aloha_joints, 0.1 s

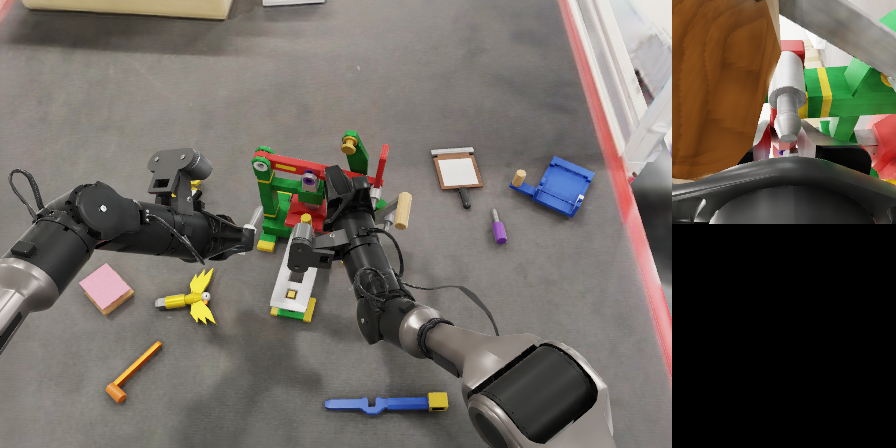R joints 35 127 -73 21 -51 -99, 523 -16 166, 97 25 2, 0 8 -100, 22. L joints -12 102 -80 -38 50 18, 405 107 184, 36 -55 -76, 31 84 -45, 16. Camera 22 -23 795, 56 0 -83, 1 -100 0
[-0.214, 1.777, -1.391, -0.658, 0.869, 0.322, 0.19, 0.607, 2.221, -1.271, 0.370, -0.898, -1.731, 0.25]

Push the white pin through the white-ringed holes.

[-0.182, 1.841, -1.475, -0.714, 0.868, 0.267, 0.00, 0.607, 2.221, -1.271, 0.370, -0.898, -1.731, 0.00]
